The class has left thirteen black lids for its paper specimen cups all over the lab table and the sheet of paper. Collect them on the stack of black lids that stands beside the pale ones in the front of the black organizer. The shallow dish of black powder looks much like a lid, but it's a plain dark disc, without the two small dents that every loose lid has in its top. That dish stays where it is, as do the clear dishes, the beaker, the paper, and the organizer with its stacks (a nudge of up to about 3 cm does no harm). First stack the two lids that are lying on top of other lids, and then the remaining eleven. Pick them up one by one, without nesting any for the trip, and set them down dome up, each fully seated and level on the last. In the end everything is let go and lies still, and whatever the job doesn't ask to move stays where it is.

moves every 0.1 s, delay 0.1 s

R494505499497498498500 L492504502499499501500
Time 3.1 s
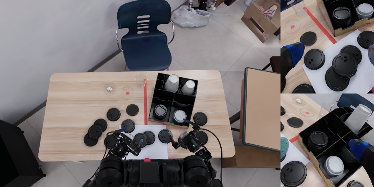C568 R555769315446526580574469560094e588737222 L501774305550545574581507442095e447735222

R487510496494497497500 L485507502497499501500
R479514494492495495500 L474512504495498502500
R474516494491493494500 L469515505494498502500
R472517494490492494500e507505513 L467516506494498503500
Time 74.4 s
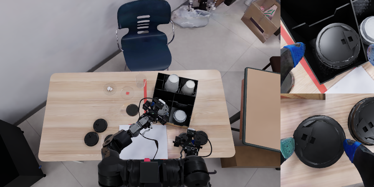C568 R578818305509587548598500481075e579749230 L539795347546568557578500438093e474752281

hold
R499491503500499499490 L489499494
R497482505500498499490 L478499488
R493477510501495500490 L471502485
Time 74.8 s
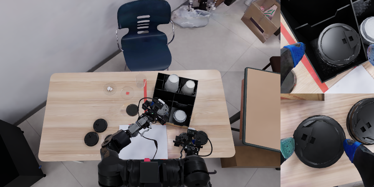C568 R578816306509588547598500481075e580749231 L536793346546568558578501437093e472751280

R491478511500494500490 L471504482499501500500
R489480514501494500490 L472503483
R488481517501494500490 L471504484500502500500
R486483518501494500490 L473504483
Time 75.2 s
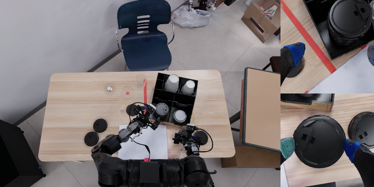C568 R575808309506588547599500488075e582748232 L524795339545569556577501437093e460751273

R485484519502494499490 L472504484500501499500
R484486519501493500490 L472504483500502499500
R484487520501493500490 L471505484
R484487521501494500490 L471504485501501500500
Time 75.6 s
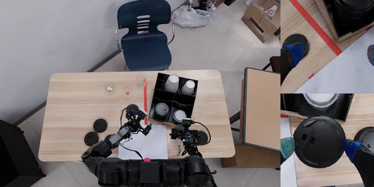C568 R570803316503588548600500495075e583750238 L513797332547569555576501435093e450748266

R483487519501494500490 L472505483500502499500
R483487520501493500490 L471505483
R483488519500493500490 L470505484500501500500
R484488520501493500490 L471505484501502500500
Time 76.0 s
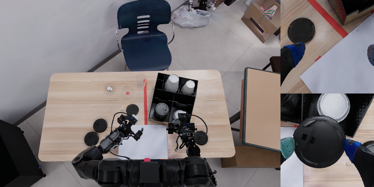C568 R564797324499588548600500503075e583752246 L501800325548569554574500433093e442742260

R484488519501494500490 L471505483
R483490518500494500490 L471506483500501500500
R482490519500493500490 L471505483499502500500
R483491519500493500490 L470505483
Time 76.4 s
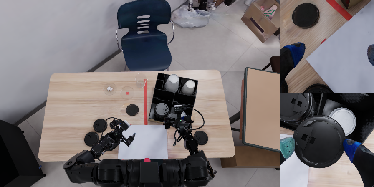C568 R558792331495587549599500511075e582753255 L491801317551568553572500431093e436736254

R483491520500494500490 L468506484500501501500e491485488
R484496517500495500490 L470507484e493487489
R486499515500495500490 L473506486
R490501510499496499490 L479504490500501501500
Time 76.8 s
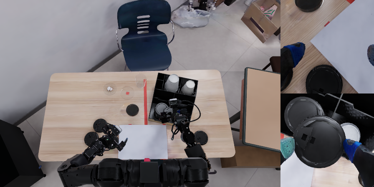C568 R552789338491587549598500518075e579754263 L480803311552568552571499430093e433730251

R494503505 L484503492
R496506501500498500490 L486503493
R497507500 L487503493
R497506500 L489502494500501500500
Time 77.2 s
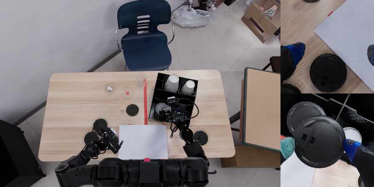C568 R551790341490587549598499521075e578754266 L474804308552568552571500429093e431727250

R496505500500498500490 L491502495
R496503500 L491502495
R496503499 L492502495
R497502499 L492502495499501501500
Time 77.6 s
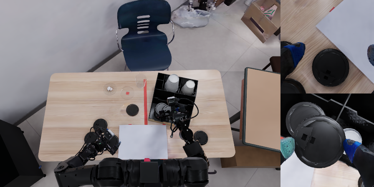C568 R551790341490587549598499521075e578754266 L471805306552568552570500429093e431726249

R497502499 L493502495
R497502499 L495501497
R497502500 L497501498
L499500498
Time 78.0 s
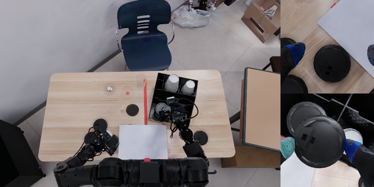C568 R550791341490587549598499522075e578754265 L469805305552568551570500429093e431725249

hold
hold
L498501499
hold
hold
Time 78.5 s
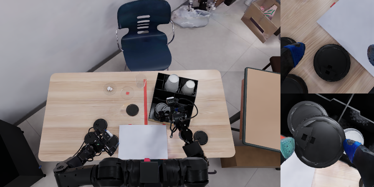C568 R550791341489587548597500522075e577754266 L469805305552569551570500429093e431725249

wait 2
R494500506500499500490 L496507498
R488501512 L492515495500499500500
R483501517500498500490 L492522495500497500500
R481503519 L494525494
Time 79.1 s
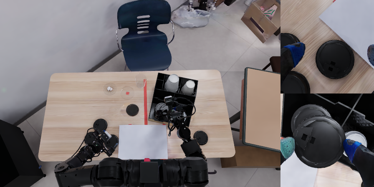C568 R547792343489587547597500524075e575754268 L466809304551569552570501429093e431727249

R486506514500498500490 L496523496
R492509508 L498519498
R499511503 L500514502
R500511501 L501513501
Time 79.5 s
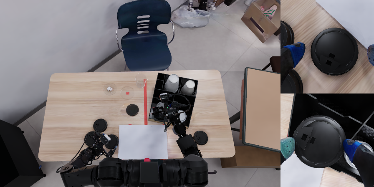C568 R542794348488587547597500526075e571754273 L465817302551569551571500430093e434733249

R501509501 L501510501
R500508500 L502507501
R500505500 L502504501500499499468
R500503500 L503502501500499499468
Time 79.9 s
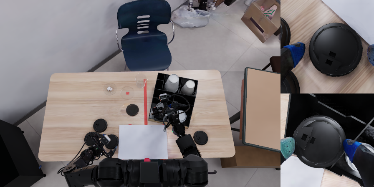C568 R541798348488587547597500526075e570754273 L464821302550569552572500430087e437736249

R501501500500500500521 L502501502500500499481
R500500500500500500521 L503500501500500500488
R502490498500500500514 L507489503500500500488
R505479497 L511478506500500500488
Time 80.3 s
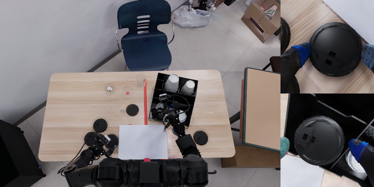C568 R541799348487587547597500526093e570754273 L465820302551569552572500430074e437736249

R504482500 L508483506
R504493502 L504493504
R503498500
R503499500
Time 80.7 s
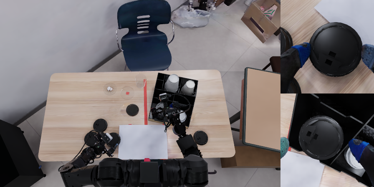C568 R541794347487587547596500528094e571754273 L467816303551569551571500430074e434733249

R502499500
R503499501
R502499501
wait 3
R508496495 L509493505
R516493490 L518487510
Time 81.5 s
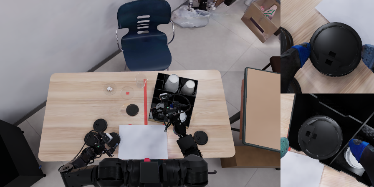C568 R542794347487587547596500527094e572754272 L468815304550569552572500430074e434733249

R522496486501501499500 L525482514502500499490
R522501484501502500500 L526483515
R522504484 L527484516
R523505485501502500500 L528484518
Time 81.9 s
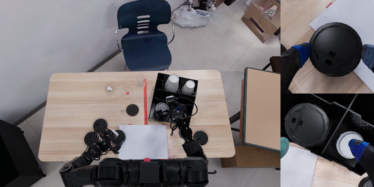C568 R551793342488587548597500524094e578753266 L476811308550570551572500431074e434733250

R523506485502503500500 L530485518501499498490
R522507484 L531485517
R522507484501502500500 L530485518
R522507485502502500500 L530485518
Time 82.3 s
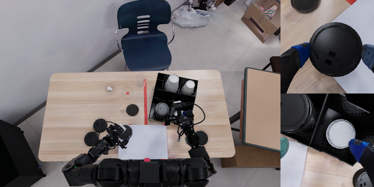C568 R561795336490586550598500520094e583752258 L487806314549570552573500432074e436736252

R522508484502502500500 L530485518
R522508484501502500500 L530485517
R522507485501502500500 L530485516501500499490
R522507485501502500500 L530486516
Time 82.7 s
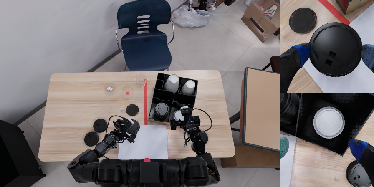C568 R570798331492585552599500516094e587750250 L498800322549569553574500432074e441741256

R523508484501502500500 L530486515
R523508484501502500500 L530487515501500500490
R523508483501503500500 L530486516e521514514
R523508483 L531486515
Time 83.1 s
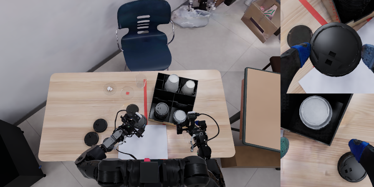C568 R579800325493583555599500513094e590747243 L509795328548569554574500433074e447747262

R524510482500502500500 L528487516
R525510483501503499500 L527487518501499500490
R523510483500503500500 L526490516
R519509485500503500500 L524492513
